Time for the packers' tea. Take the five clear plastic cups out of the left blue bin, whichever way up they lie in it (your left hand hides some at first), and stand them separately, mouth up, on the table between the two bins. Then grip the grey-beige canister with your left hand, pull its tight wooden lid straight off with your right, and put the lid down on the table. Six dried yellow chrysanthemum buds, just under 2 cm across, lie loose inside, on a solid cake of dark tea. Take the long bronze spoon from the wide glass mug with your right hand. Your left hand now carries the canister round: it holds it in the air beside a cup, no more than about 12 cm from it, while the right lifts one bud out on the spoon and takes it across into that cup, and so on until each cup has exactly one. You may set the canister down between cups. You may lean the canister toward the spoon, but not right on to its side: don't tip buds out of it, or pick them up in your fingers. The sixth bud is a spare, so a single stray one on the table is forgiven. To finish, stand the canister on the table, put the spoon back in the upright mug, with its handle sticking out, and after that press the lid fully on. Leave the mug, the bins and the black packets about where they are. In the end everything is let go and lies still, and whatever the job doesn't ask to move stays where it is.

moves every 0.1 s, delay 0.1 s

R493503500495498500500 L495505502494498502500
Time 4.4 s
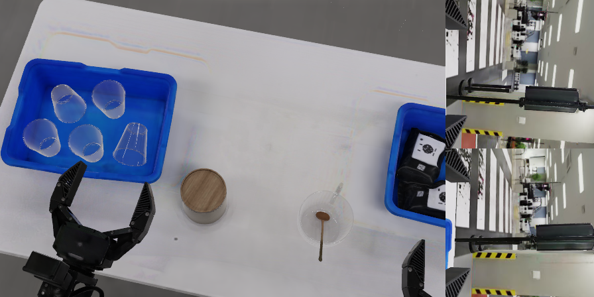C569 R584705300513500599599501487105e551702155 L459708327532492594594494467104e426705183

R486506500491497500500 L491510504488497503500
R474509499484494499500e536488488 L484513505482495505500e470494506
R464514499478492499500e550490494 L480517507476493507500e464499518
R456513500476490498500 L480517507474494509500
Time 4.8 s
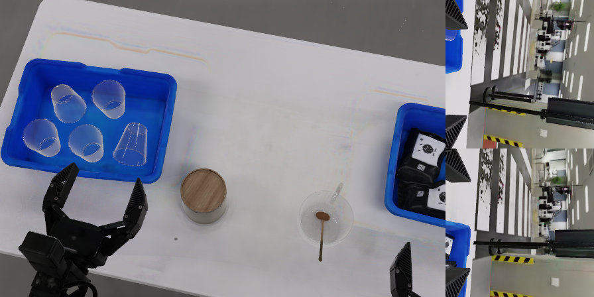C569 R577710300508519598600499492105e558701154 L453715329526516595597490476104e422705185

R457510501477490498500 L480512509475494508500
R459507502478490498500e528536564 L477512511475493508500e510535573
R460505504479490498500e510546597 L475513512474492508500e532538598
R461506504482489498500e530528595 L472514514474492510500e504520611
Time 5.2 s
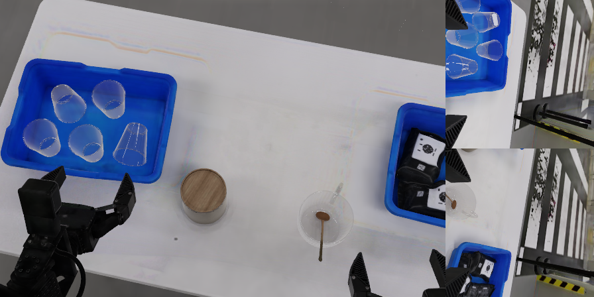C569 R561719297497553585600496506105e571707168 L446725331515553584599492488104e418713204

R473498507487493499500e542509582 L482507511483495506500e488504576
R473507502480492497500e580481583 L475514510478494508500e460486577
R465510499473490496500e598459595 L473513510477494508500e446475568
R458515495465488496500e599443609 L472516508476494508500e440465560
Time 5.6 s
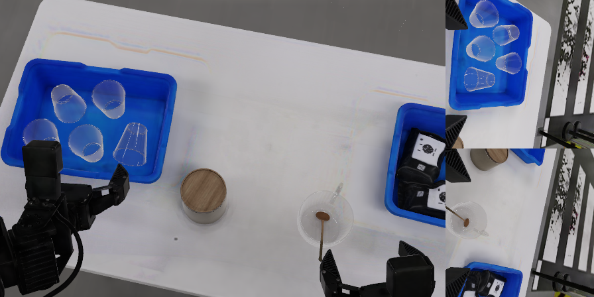C569 R549720299490563577599498514105e580711192 L442729333507570571600495495104e415715227

R469521490463490494500e587436603 L475514505482495507500e451469540
R485528485462493491500e570434591 L484510502491497504500e470479517
R505526487471497489500e546449561 L497504499
R514515495485500491500e522471529 L500502498
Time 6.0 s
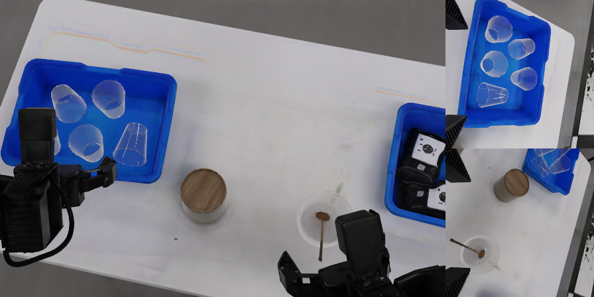C569 R535724297482582554596503527105e599700217 L435732335500581558600500501104e399707239

R506504500497500497500
hold
hold
hold
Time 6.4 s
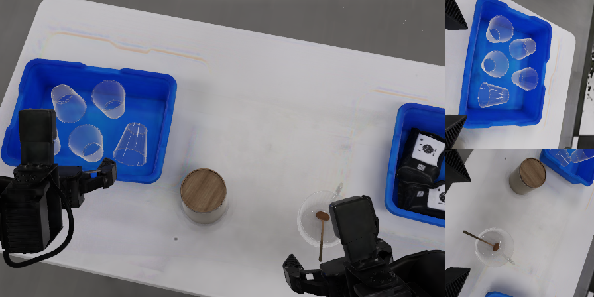C569 R537726297487587548596500527105e604694224 L435732335500582558600500501104e399706239

hold
L502505511500501500500
L503510522501502500500
L505519539502504500493e497491522
L507525550502505499493e494486529
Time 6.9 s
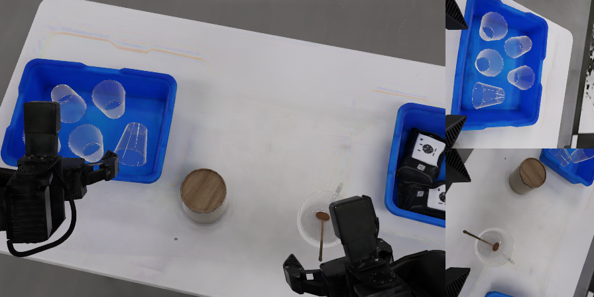C569 R537726297487587548596500527105e604694223 L436736341502581559600500498104e400706243

L504527554502506500489
L507528554502506500491
L506527554502505500489
L507527554502505500493
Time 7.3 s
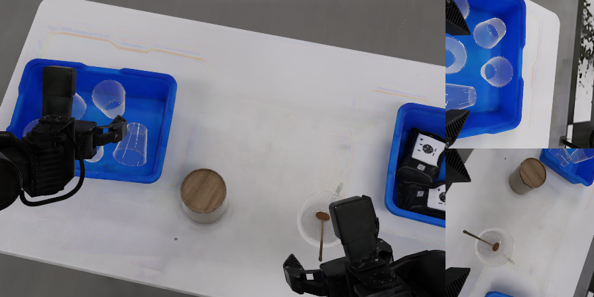C569 R537726297487587548596500527105e604694223 L438746364507578562599499489093e399701255

L504522543502504500493
L502517531501503500500
L499509515
L498502505
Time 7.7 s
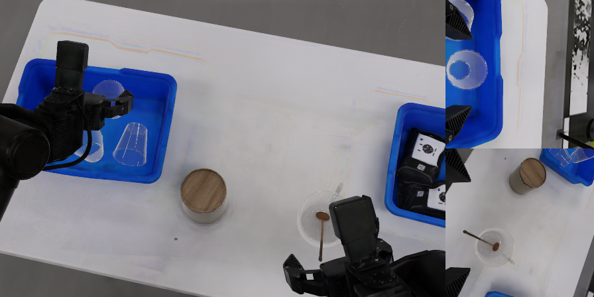C569 R537726297487587548596500527105e604694223 L439754379511576564599499483086e402697265

hold
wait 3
L500506502
L500512504
L501521505
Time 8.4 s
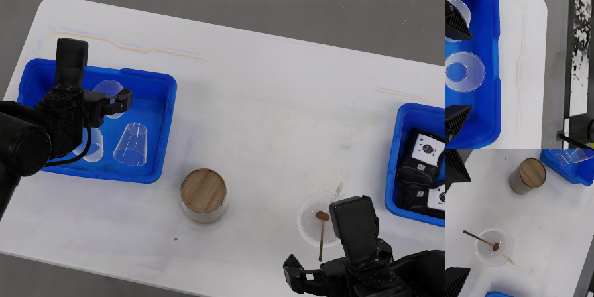C569 R537726297487587548596500527105e604694223 L439756380511576564599500484085e403697266

L502526507
L502525506
L502521505
L501514504
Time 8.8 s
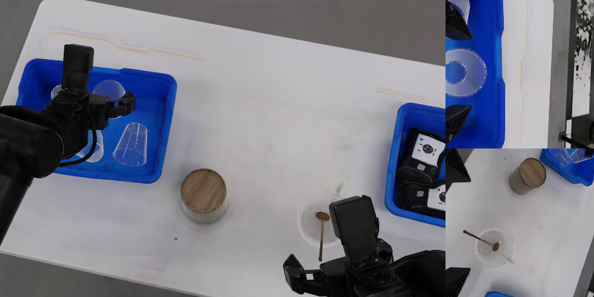C569 R537726297487587548596500527105e604694223 L439765383511576564599500484085e406698268

L502510502
L501504502500500500477
L502501501500500500477
L501499501500500500481
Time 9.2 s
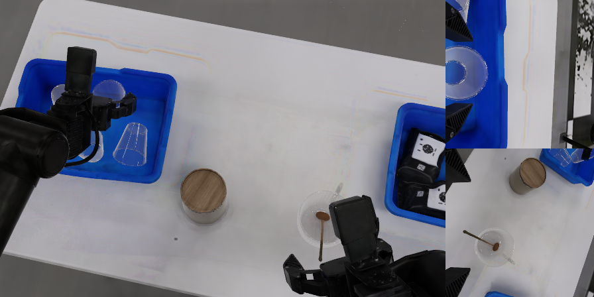C569 R537726297487587548596500527105e604694223 L439768384511577563599500484076e407698268

L501500500500500500492
L501501499500500500494
L501501499500500500494
L501500500500500500494
L501500500500500500504
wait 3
L500489500
L500478500
L500460502
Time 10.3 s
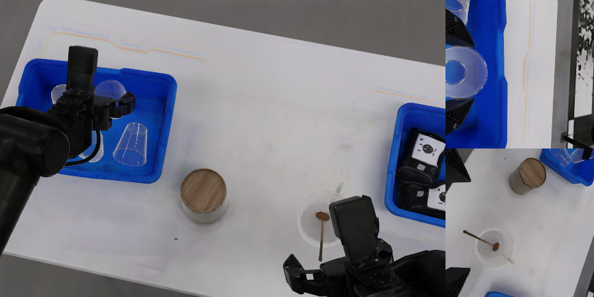C569 R537726297487587548596500527105e604694223 L440766383511577563599499484069e407698269

L501448502
L513450498502502500500
L522460492502503500500
L539478483501505500500
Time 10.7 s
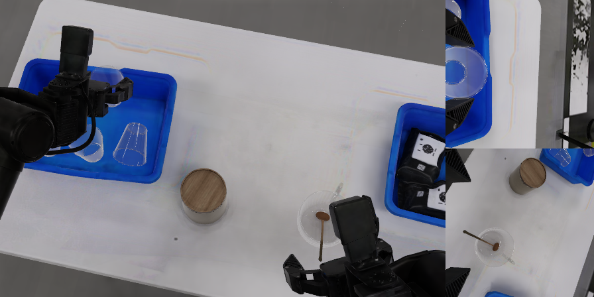C569 R537726297487587548596500527105e604694223 L443749382511577563598500483069e406696270

L549487479501506500500
L556495473500507499500
L556496473500507499500
L556497473500507500500
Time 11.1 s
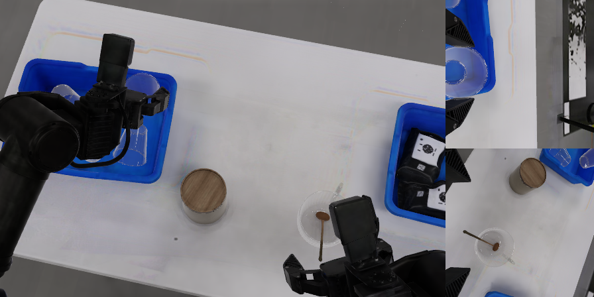C569 R537726297487587548596500527105e604694223 L463744374516577562597500475069e412700269

L557496473500507500500
L553499475500506500500
L549502477500506500500
L536516483500505500500
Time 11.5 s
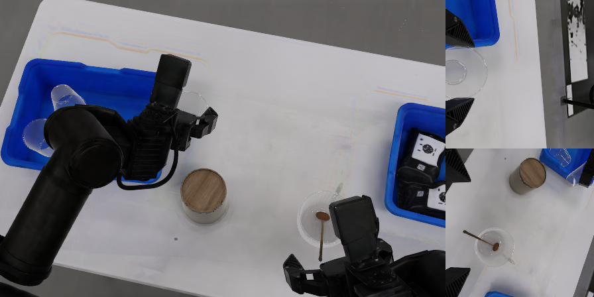C569 R537726297487587548596500527105e604694223 L485744364522577560594500467069e422705268

L525528488500503500500
L510543493
L504551495
L497545497
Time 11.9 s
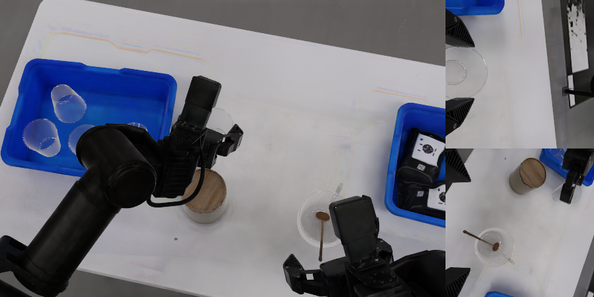C569 R537726297487587548596500527105e604694223 L495755361524576560593499463069e425707266

L498535497
L498521499
L498514499
L498507500500500500516
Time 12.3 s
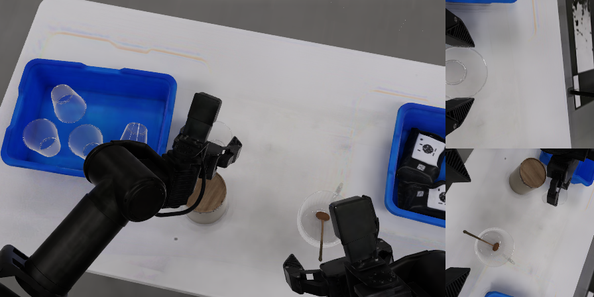C569 R537726297487587548596500527105e604694223 L495767361524577560593500463069e424708264

L498503500500500500516
L498501500500500500514
L498501501500500500506
L498501501
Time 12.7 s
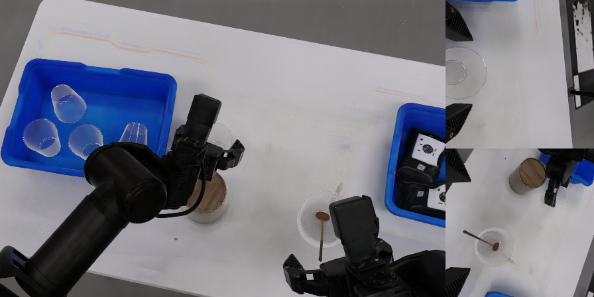C569 R537726297487587548596500527105e604694223 L495768361524577559593499463083e424708264

L498501501
hold
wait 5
L499490497
L498480495
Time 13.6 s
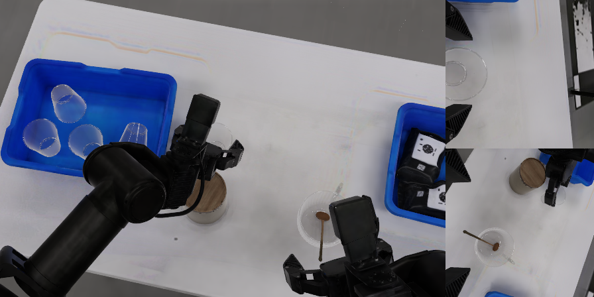C569 R537726297487587548596500527105e604694223 L494768360524577559593499463084e424708264

L493465495
L488458495501499500500
L472468504501496500500
L460482511501494499500
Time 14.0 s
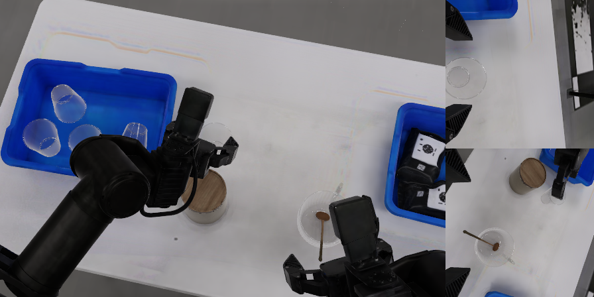C569 R537726297487587548596500527105e604694223 L490756358523577559593499464084e420708263

L445495517501492500500
L443499518500492500500
L441502519500492500494
L441502519500492500494
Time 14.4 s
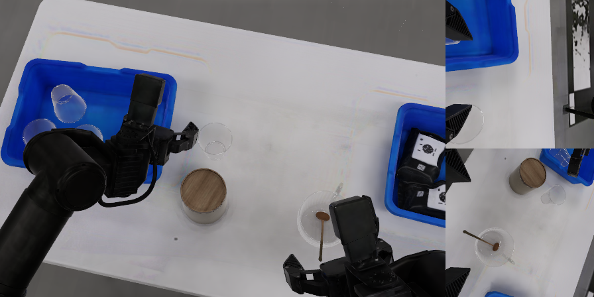C569 R537726297487587548596500527105e604694223 L469753364518576562596499473084e411705261

L440503518500491501493e483494494
L440503519500491500495e486494495
L441504518500492500495
L438503519500491501500
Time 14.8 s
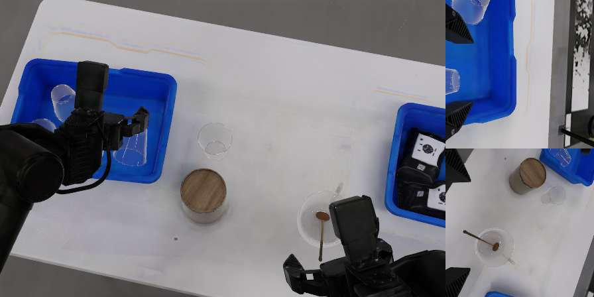C569 R537726297487587548596500527105e604694223 L445754370510576564599500485077e404702259

L440502518499491500495
L441503519499492500500
L453501516500493500500
L466501511500495500500
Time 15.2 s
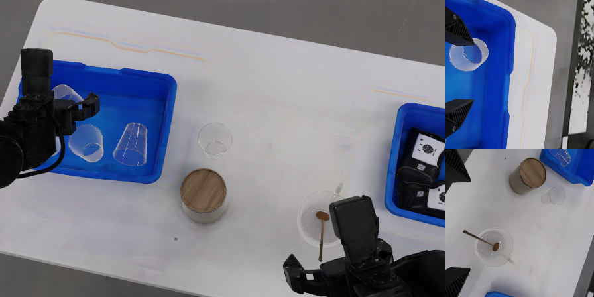C569 R537726297487587548596500527105e604694223 L421756377503577564600500496073e398698260

L484501505
L493499502
hold
hold
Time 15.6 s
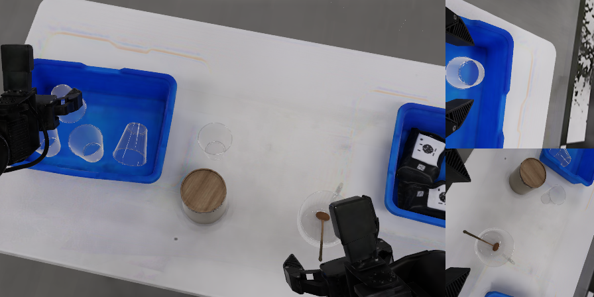C569 R537726297487587548596500527105e604694223 L415756378501577564600500499072e397696260

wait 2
L501505502
L501511504
L501521505
L501527507
L501526506
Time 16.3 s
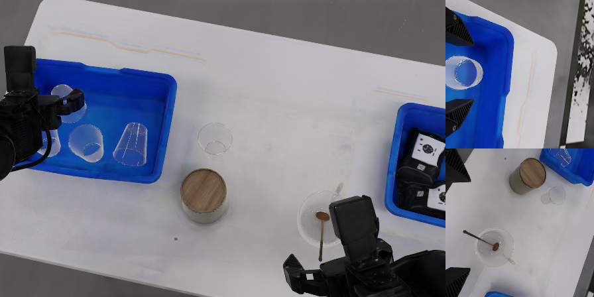C569 R537726297487587548596500527105e604694223 L415761381501576564600500499072e398696261

L501522505
L501514504
L501510502
L501505501500500500470
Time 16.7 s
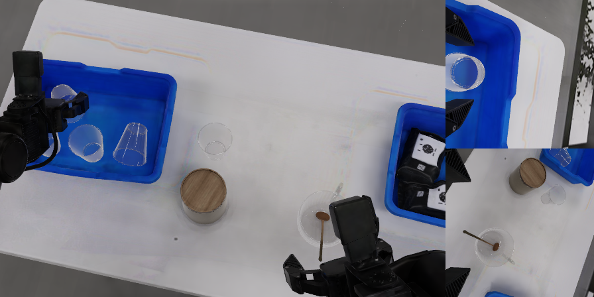C569 R537726297487587548596500527105e604694223 L415768382501577564600500499072e401697264

L500502500500500500470
L501501500500500500476
L501501500500500500491
L500501500500500500493
